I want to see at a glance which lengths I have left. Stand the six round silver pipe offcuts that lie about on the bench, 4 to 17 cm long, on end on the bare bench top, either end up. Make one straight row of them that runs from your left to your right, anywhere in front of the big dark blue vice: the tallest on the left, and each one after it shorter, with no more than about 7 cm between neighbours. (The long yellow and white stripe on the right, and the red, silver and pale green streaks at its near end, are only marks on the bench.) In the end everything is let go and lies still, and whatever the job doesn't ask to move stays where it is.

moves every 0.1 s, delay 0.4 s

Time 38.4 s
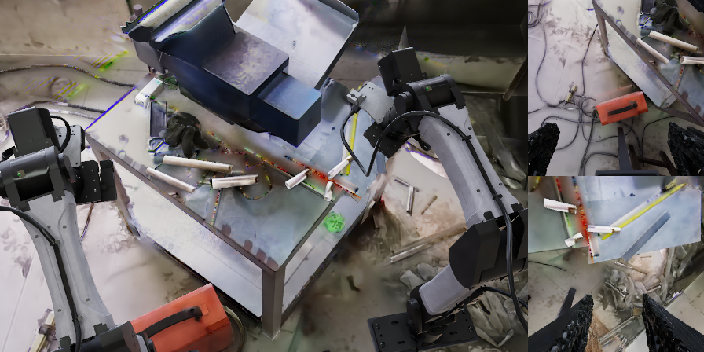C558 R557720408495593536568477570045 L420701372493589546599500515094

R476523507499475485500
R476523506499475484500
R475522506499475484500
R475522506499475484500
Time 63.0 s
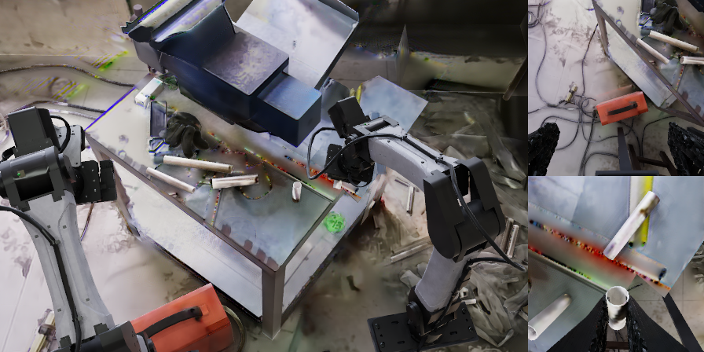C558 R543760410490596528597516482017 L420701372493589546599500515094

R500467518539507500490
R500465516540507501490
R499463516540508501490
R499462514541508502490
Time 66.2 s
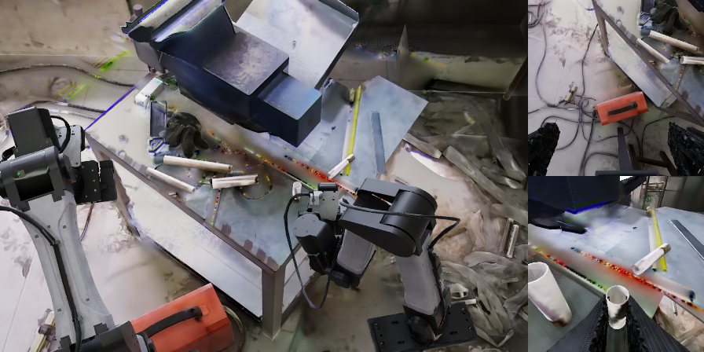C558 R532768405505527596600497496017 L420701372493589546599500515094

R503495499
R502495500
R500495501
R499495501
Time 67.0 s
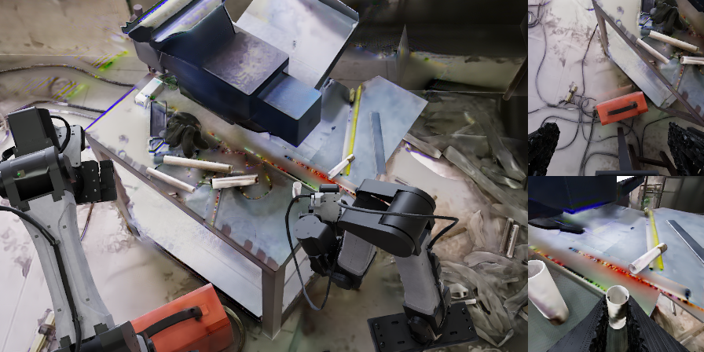C558 R533768404505526596600497495017 L420701372493589546599500515094

R500497501
hold
hold
hold
hold
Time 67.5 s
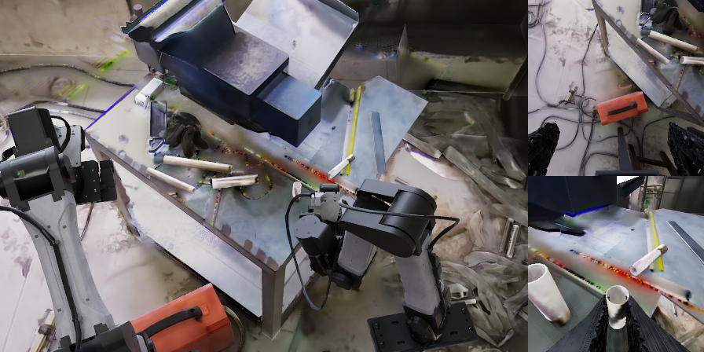C558 R532767404505526597600498495017 L420701372493589546599500515094

R500504500499500499490 L503505509501492498489
R500507500499500498490 L507510518502484495489
R500508500 L517518524500480491482
R501509500499500497490 L522523526497478488488
R501510500498500497490 L518520523497481489494
R501511500498501497522 L519520523496481488489
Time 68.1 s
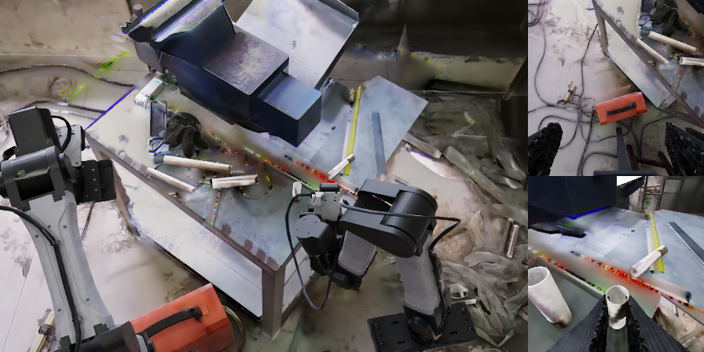C558 R532767404505525597600499495017 L421702372493589546599499517086

R501510500498501496522 L522521522496480487489
R501510500498500496519 L519517519497484490494
R501511500498500496500 L521518521496483488488
R500511499498500497500 L523520522496482487488
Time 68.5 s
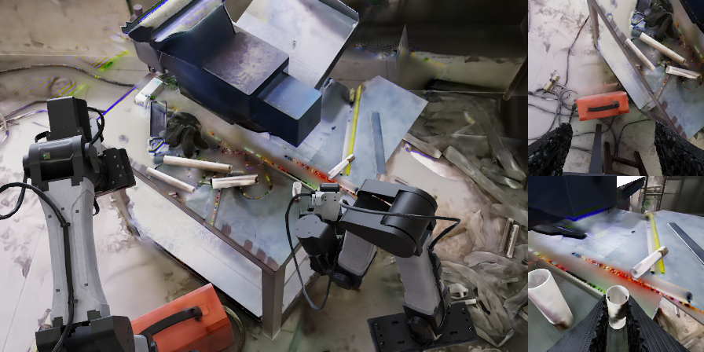C558 R532766405505525597600500495018 L429707379497591542594489531069

R500509500498500497500 L520517520496485489494
R498499496500498499500 L523519522496484488500
R497491491501497501500 L526520523496482486500
R497491491501497501500 L523515520497486488500
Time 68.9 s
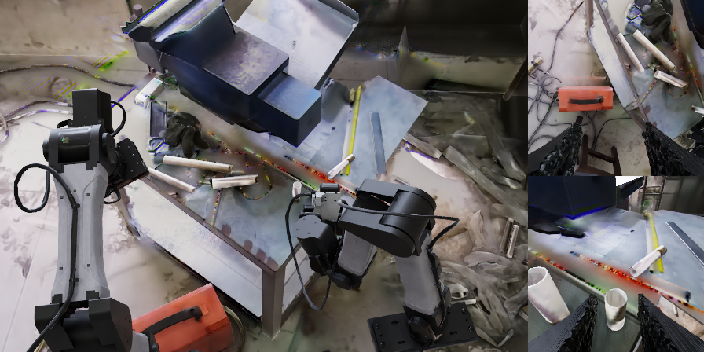C558 R533767404506525597600498495038 L436712384502593537587480545053

R498484485501495502500 L526517521496485487500
R500479481502494503500 L528519523495483486500
R501482483501495503500 L525515520497486488500
R511490477499498495500 L527516522497485487500
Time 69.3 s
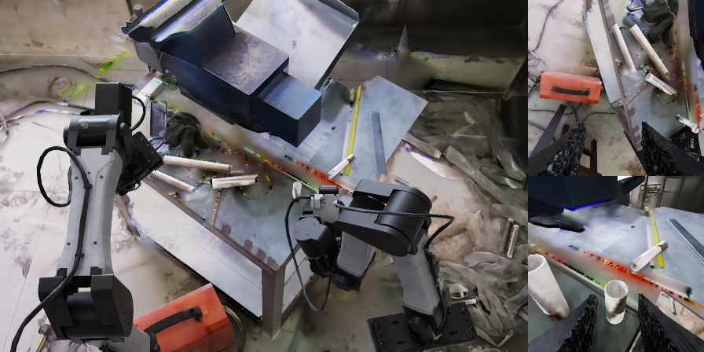C558 R532769403505526596600497496038 L442718389506595532577475559050

R521497471496500487500 L528515523497483487500
R523500473496501487500 L525514520497486489500
R521489478496500483500 L529518522495485488500
R520481482496499479500 L531517524495483487500
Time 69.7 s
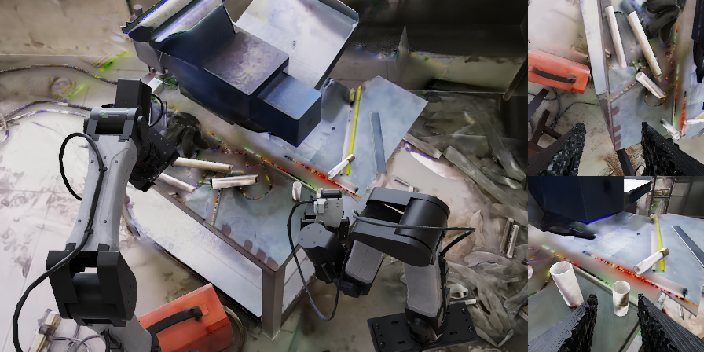C558 R531763399499524597600501501038 L449725394511595527565472570050

R517482485497498480500 L527513521497485489500
R522486492491497479500 L530515522496484489500
R527494498484496477500 L531516523495483488500
R522494500483496481500 L528514521496486489500
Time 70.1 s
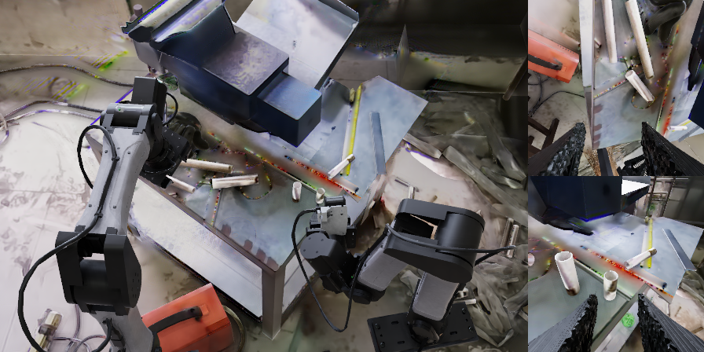C558 R534759392499526597600492503038 L456731398516596524552471580050

R522489502480496487500 L530518521495485489500
R523490502476495488500 L532518521494484489500
R521492500478495491500 L529515520495486490500
R520487499477495494500 L532518521494485489500
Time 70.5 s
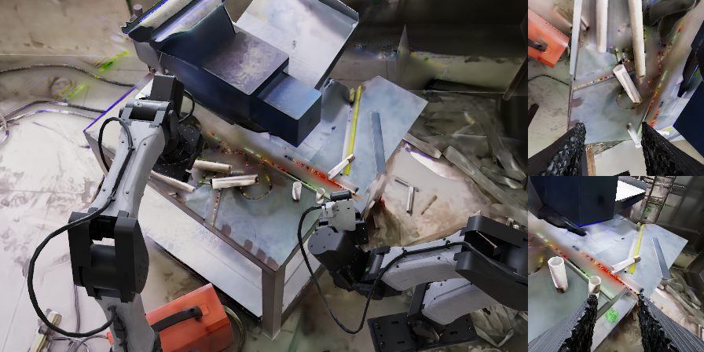C558 R539750390501530595598481505038 L464736404521595522536471589050

R519489496474494495500 L533519521493483488500
R517491496477495496500 L529515519495486490500
R516486494476494499500 L532518519494485489500
R518488491473493499500 L533519521493483487500
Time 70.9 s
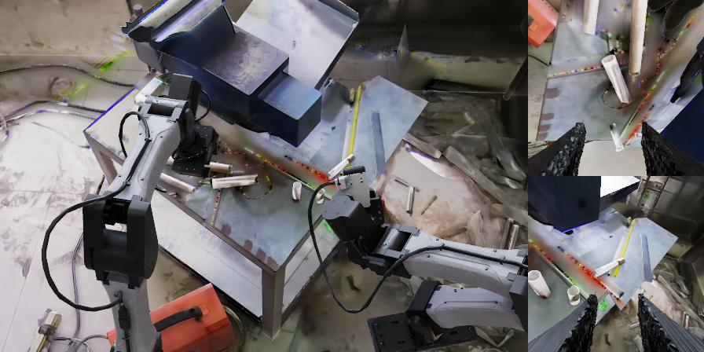C558 R546742394504544590597478507038 L472742409526595520522474594050

R514491491477494500500 L528514518494486489500
R513488488476493501500 L524522514493488491500
R515490484472491502500 L521528509491489492500
R522480483470492504500 L514531504490492495500
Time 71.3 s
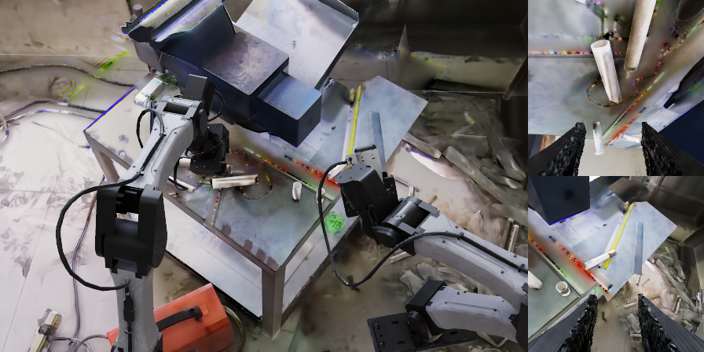C558 R552736396505560580597478510038 L479748413531593519506479598050

R522473479470492507500 L508534500489495499500
R513484475474490507500 L504524498492497500500
R512486474478491508500 L504513498495499500500
R512484475480492509500 L504506498497499499500
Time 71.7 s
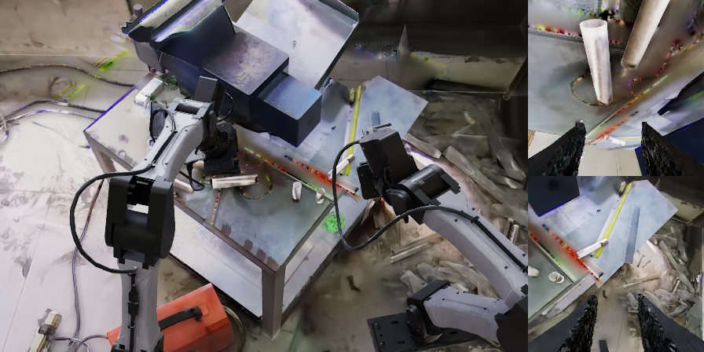C558 R559728398504575566598483514038 L484755417535592516492485599050

R517474480483494510500 L504505498497500499500
R508479483488494508500 L504505498
R506482483491494507500 L504505498
R506484483492495507500 L504505498
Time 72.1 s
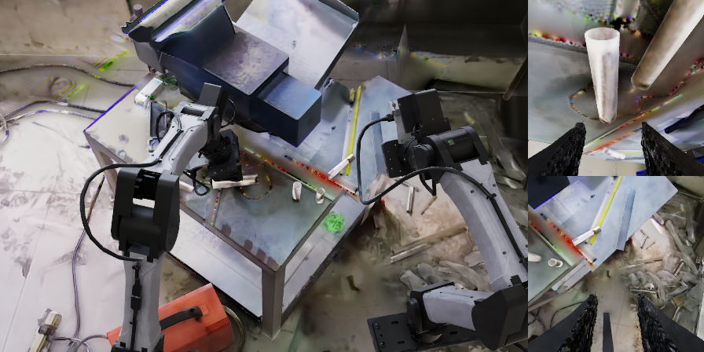C558 R568719397500586551598491516038 L485762417534593512489491599050

R510480489494497507500 L504505498
R506484491496498506500 L504504498
R500489492497497505500 L503502498
R498491494498497504500 L502500498
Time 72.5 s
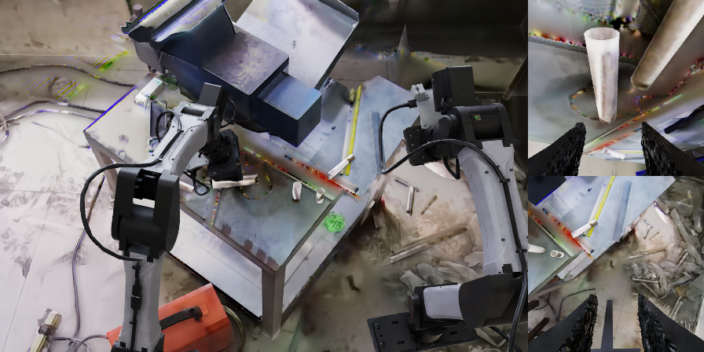C558 R574711396496590544599497517038 L485762417535593512489492599050

R500490498500498504500 L500499498
R500490499500499504500
R499492498500499504500 L499500498
R498492498500499504500 L499501497
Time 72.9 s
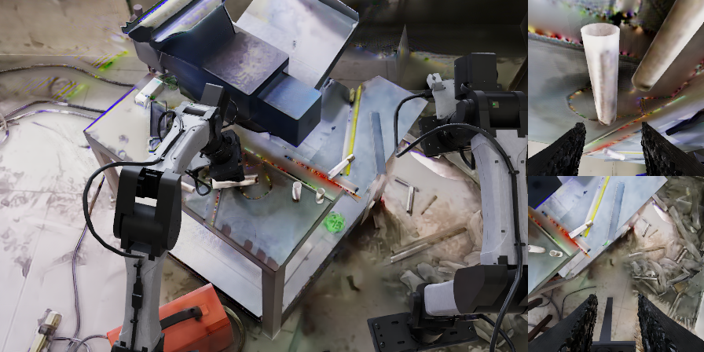C558 R578706397495590543599498515038 L486763417535593511489493599050

R499492498501499504500 L499501497
R499492499501499504500 L499501498
R498493498500499504500 L499501498
R495495497500498504500
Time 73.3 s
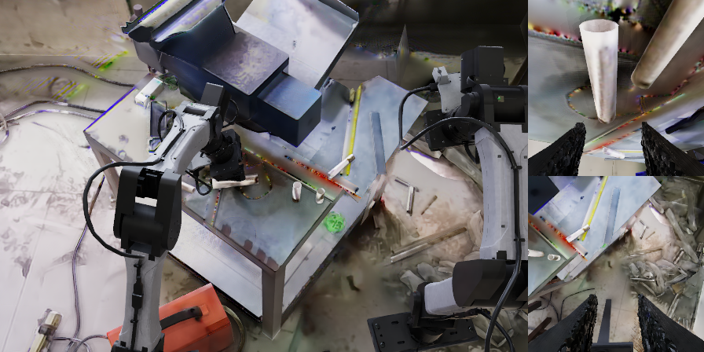C558 R580704398496590544599498514038 L486762417536593511489493599050

R494497495499498504500
R494498494499498504500
R494498494499498504500
R494497494499498504500
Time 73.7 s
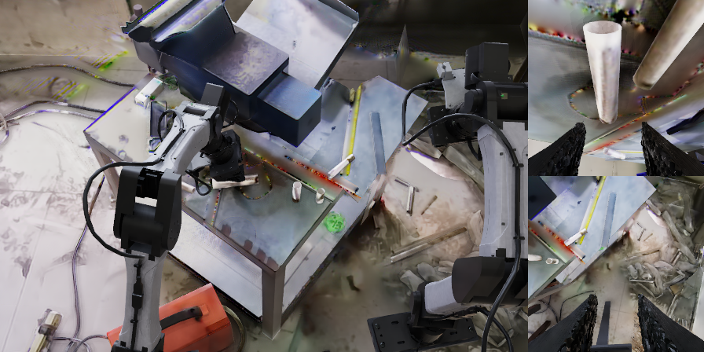C558 R582702400497589545599497512038 L486762417536593510489493599050

R495497495500498503500
R497497496
R498499497
R499499498
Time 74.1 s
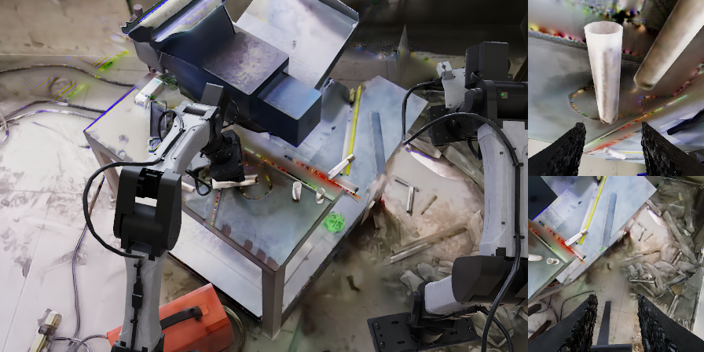C558 R581702400496589545599498513038 L486763417535593510489494599050

R499499498
hold
hold
hold
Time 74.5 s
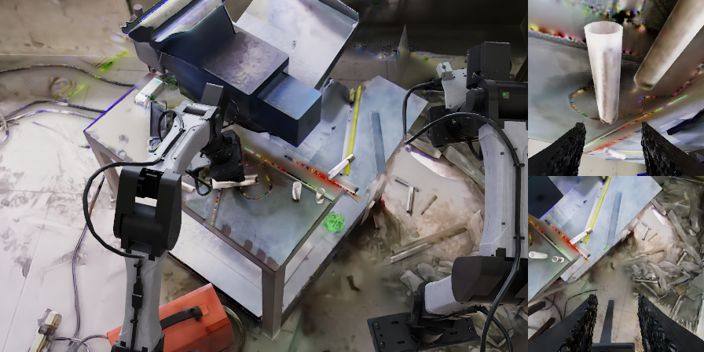C558 R580702399493589544599500514038 L486763417535593510489494599050

hold
hold
hold
R501502501
R501502501
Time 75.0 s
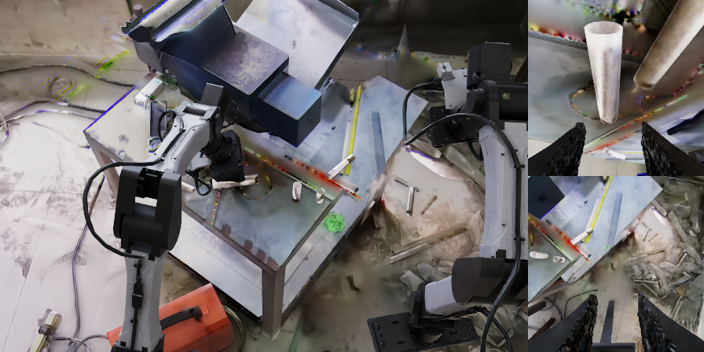C558 R580701398493589545599501514038 L486763417535593510489494599050

R501502501 L503508497498500501500
R501502501 L505515495495501502500
R501502501 L506517494495501502500
R501502501 L504517496495501502500
L502512498497500501500
L500509500498500501500
L500506501
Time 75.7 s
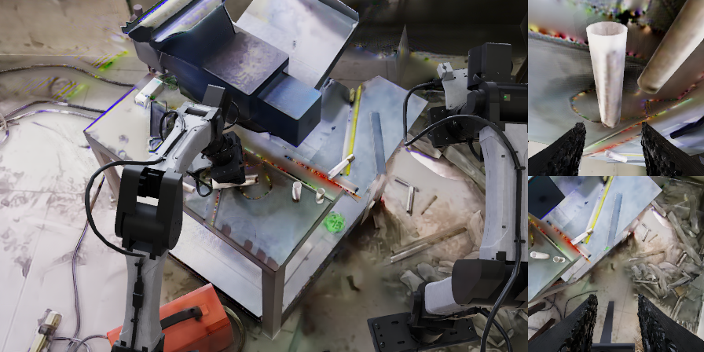C558 R580701398493589545599500514038 L487765416535593508489496599050

L500505503
L501505504
L501506506
L501504506
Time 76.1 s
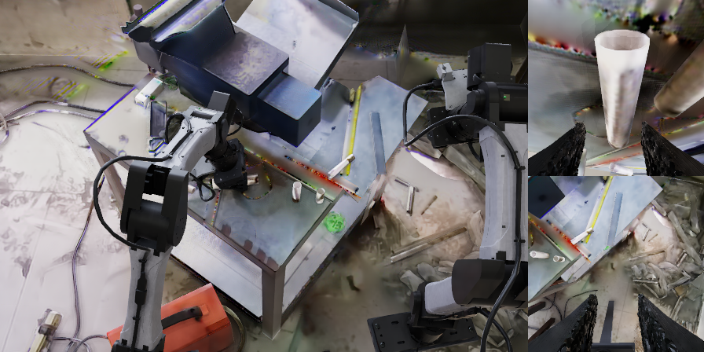C558 R580701398493589545599500515038 L488770415534594503490500600050

L502503507501500500488
L502501507501500500488
L502500507502500500493
L501500504
